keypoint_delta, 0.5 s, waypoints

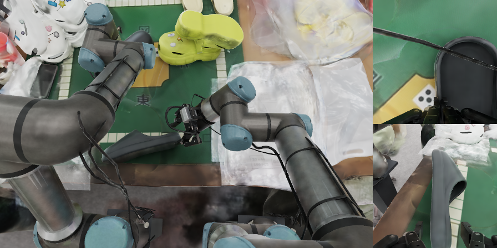R -58 864 263, -63 76 -17, -28 -2 96, 59. L -280 931 560, 0 100 -1, -74 0 67, 5. Camera 975, -2 94 33, 100 2 0

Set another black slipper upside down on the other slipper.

R472534490491501541514502465 L463484399509501501491501500
